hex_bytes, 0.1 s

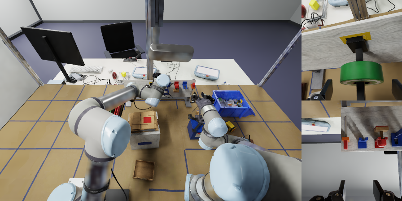R 302 578 595, 3 25 97, -100 0 3, 46. L 10 709 769, -19 79 59, 97 25 -2, 87. Camera 926, 0 73 68, 100 0 0

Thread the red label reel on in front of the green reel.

80080080080080080078279C74A7AB7D6771813002
